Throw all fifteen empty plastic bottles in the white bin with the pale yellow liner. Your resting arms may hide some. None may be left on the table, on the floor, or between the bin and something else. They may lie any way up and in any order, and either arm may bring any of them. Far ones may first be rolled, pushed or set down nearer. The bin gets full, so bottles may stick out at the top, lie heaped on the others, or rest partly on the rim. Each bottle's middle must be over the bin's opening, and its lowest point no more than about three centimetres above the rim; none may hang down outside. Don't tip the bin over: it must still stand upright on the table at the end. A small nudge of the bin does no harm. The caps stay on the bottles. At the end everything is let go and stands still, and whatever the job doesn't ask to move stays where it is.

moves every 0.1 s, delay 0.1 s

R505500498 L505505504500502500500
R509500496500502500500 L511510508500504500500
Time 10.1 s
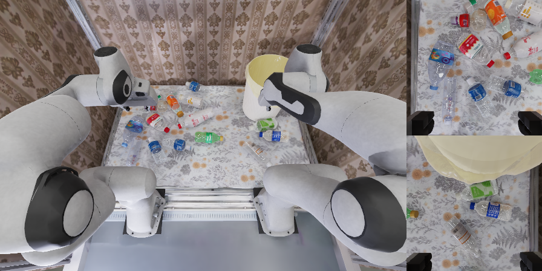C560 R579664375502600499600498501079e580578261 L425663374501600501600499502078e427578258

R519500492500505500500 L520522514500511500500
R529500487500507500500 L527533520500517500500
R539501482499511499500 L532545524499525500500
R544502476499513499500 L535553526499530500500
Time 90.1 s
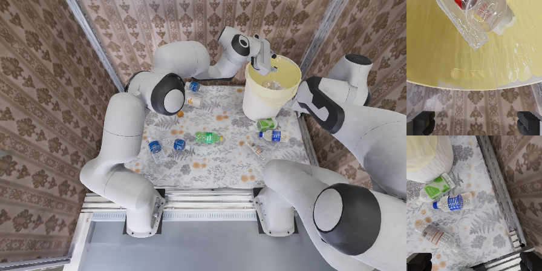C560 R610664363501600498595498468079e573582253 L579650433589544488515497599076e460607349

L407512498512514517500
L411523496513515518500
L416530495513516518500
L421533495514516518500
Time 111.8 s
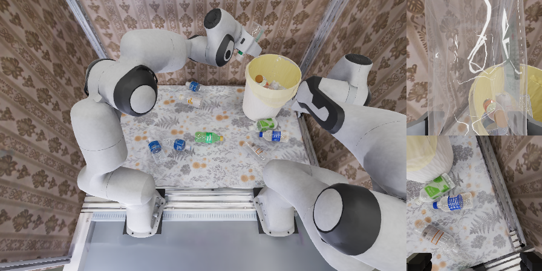C560 R610664363501600498595498468079e573582253 L551635445558565548563501422059e448588335

L592482482509499487500
L591500481509499487500
L589514480509499488500
L573532483508499489500
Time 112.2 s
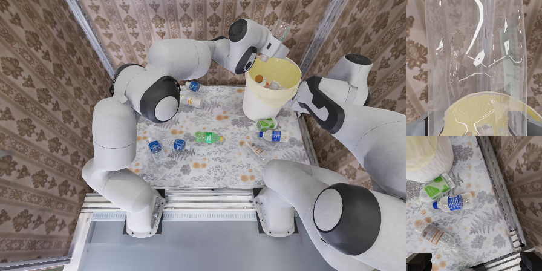C560 R610664363501600498595498468079e573582253 L577631438566553554563500423059e462596337

L558543486507499490500
L538544493506498492500
L523540499505498493500
L512527503504498494500
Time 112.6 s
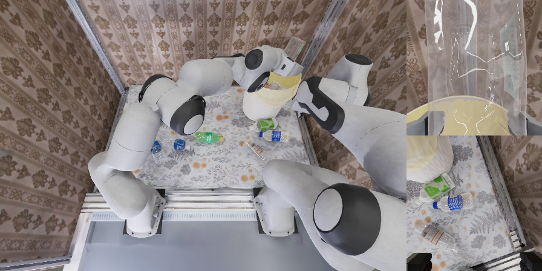C560 R610664363501600498595498468079e573582253 L594647432569544557563501423059e477608337

L506517504503499495500
L503506504502499496500
L502500503501499497500
L502494502500499497520
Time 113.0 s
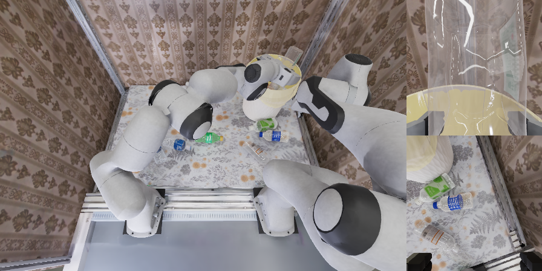C560 R610664363501600498595498468079e573582253 L596656433570540559564502423059e481614337

L503491500499499497520
L502490500499499497513
L502491500
L501493500
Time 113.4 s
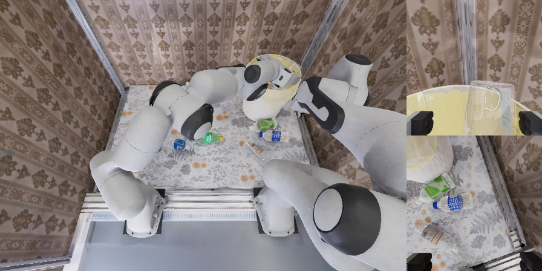C560 R610664363501600498595498468079e573582253 L596656433570539559564502423078e482615338

L501493500
L501494500
L501496500
L500498499
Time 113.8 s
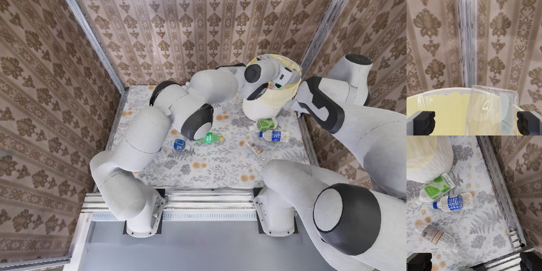C560 R610664363501600498595498468079e573582253 L597655433571538559564500423076e482615337

hold
hold
hold
L492495496499499501500
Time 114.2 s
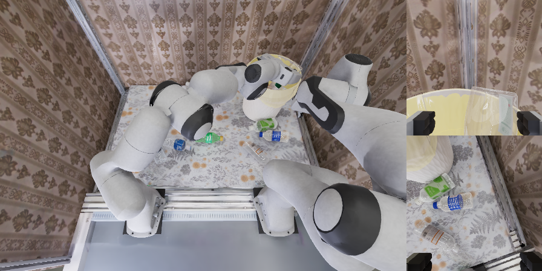C560 R610664363501600498595498468079e573582253 L597654433571538559564500423076e482615337

L485489492498498501500
L465484486495496502500
L447481479491494503500
L423484474487492504500
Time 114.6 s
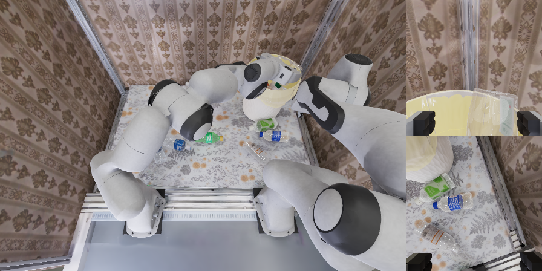C560 R610664363501600498595498468079e573582253 L594652433570538560566499425076e480611336

L406488469483489505500
L395497465480487505500
L389504462478486506500
L389512459476486507500
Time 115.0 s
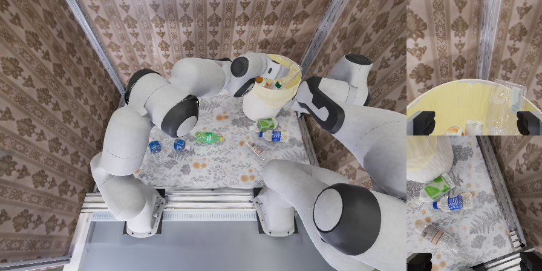C560 R610664363501600498595498468079e573582253 L574647430563546562573491433076e470595328

L390516458474486507500
L393518457473485507500
L397519456473485507500
L401521455474485507500
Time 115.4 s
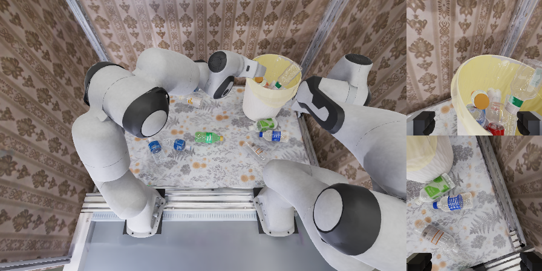C560 R610664363501600498595498468079e573582253 L545651425551562559584480449076e454581319

L405523454474485506500
L408525454473485506500
L410527454473484505500
L412528455474484505500
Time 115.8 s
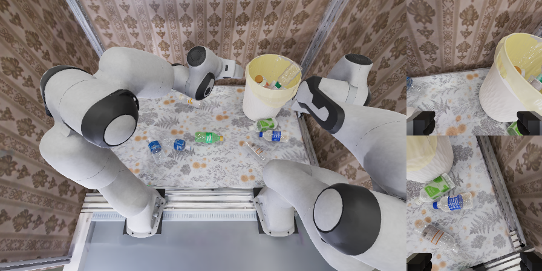C560 R610664363501600498595498468079e573582253 L515658416536580548593474473076e439574307

L413529456474484505500
L415531456474484505495
L417532456474484504495
L419534456474484504491
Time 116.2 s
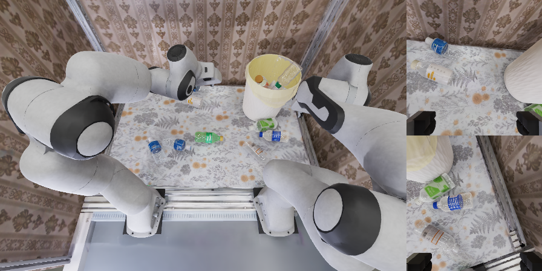C560 R610664363501600498595498468079e573582253 L493665409526590534597474494070e431572300

L420535456475484504494
L422537456475485503491
L424538456476485503505
L425540456477486503500
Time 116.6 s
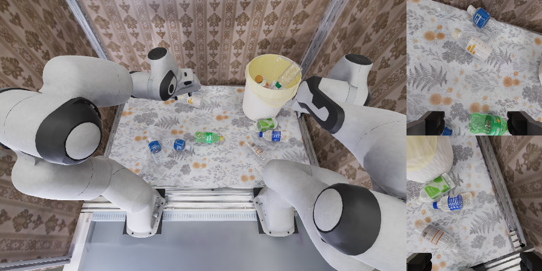C560 R610664363501600498595498468079e573582253 L469675401517597515596480518058e425571295

L426541456477486502500
L427542456478487502500
L428544457479488502500
L434544460482491502500
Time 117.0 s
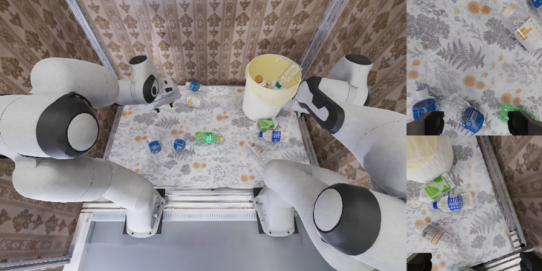C560 R610664363501600498595498468079e573582253 L445687392514599497592488538059e423571295

L441544463484494502500
L452540468486497501500
L461536471488499501500
L473530476490500500500
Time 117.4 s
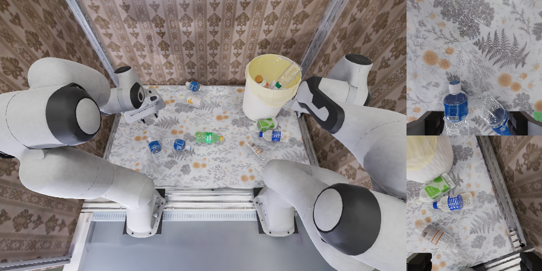C560 R610664363501600498595498468079e573582253 L425699383513598485586497551059e422572300

L481526479492502500500
L489520482494503499500
L494516485495503499500
L498511488497504498500
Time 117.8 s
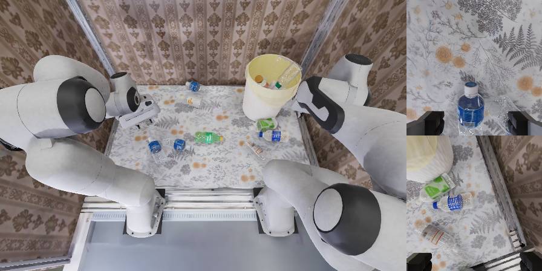C560 R610664363501600498595498468079e573582253 L420704380512597480585501553059e422572304

L500508490498504498500
L501507491498504498500
L501506491499504498500
L501506491499504498500
L501506491499504498500
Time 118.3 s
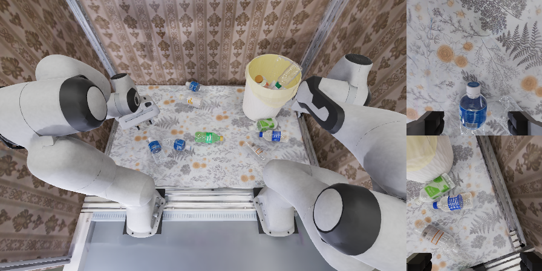C560 R610664363501600498595498468079e573582253 L419705379512597479585501552059e423572305

L502506491499503498500
L503504493
L503502496
L503501499
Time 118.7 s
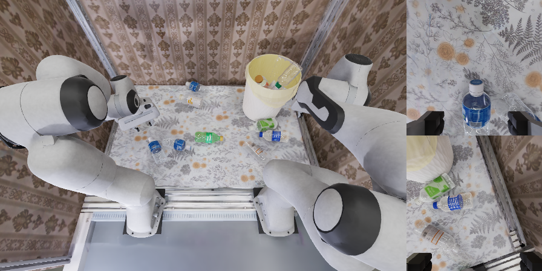C560 R610664363501600498595498468079e573582253 L419706377512597477587501550059e423572305

L502500501
hold
hold
hold
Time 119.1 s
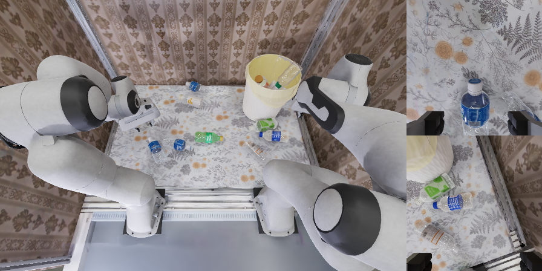C560 R610664363501600498595498468079e573582253 L420706377513597477587500550059e423572305

hold
L501509498
L501518497
L502533494499499500500
L503544492
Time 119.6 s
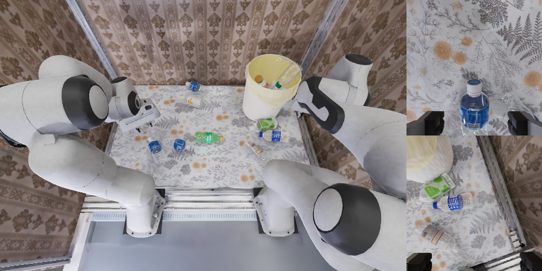C560 R610664363501600498595498468079e573582253 L420709377514597479586499550059e424573309

L503552491
L504555491
L503550494
L503544496
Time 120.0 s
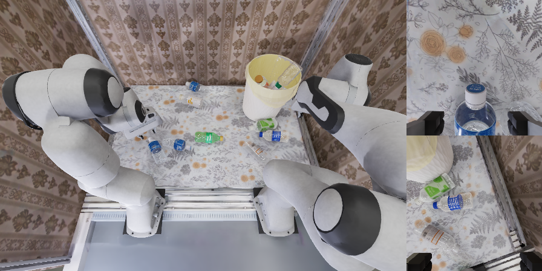C560 R610664363501600498595498468079e573582253 L421721374515597479586498552059e427576319

L502533499
L501525502
L500516506
L500510508
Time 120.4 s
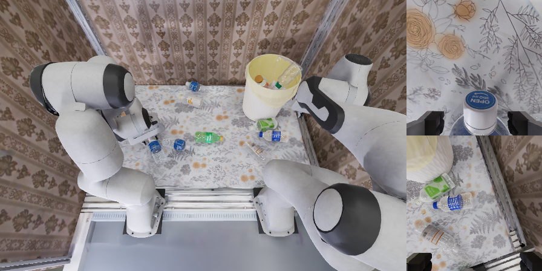C560 R610664363501600498595498468079e573582253 L422731371513596477586500551059e430581329

L500505508
L500503508
L500502508500500500495
L501501507500500500495
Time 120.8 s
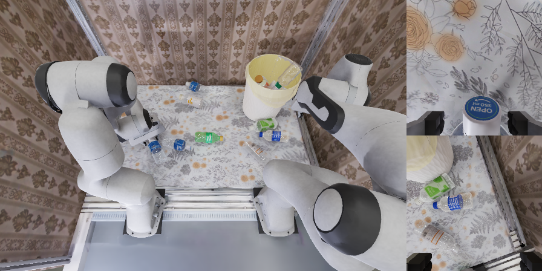C560 R610664363501600498595498468079e573582253 L422733371513596477586500551058e430582331

L501501507500500500491
L501501506500500500491
L501501504500500500491
L501501502500499500491
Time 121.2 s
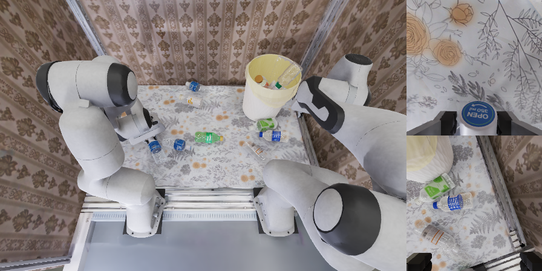C560 R610664363501600498595498468079e573582253 L422733372513597478586500551037e431582332

L501501500500499500491
L500500499500500500491
L500499499500500500491
L500499499500500500495
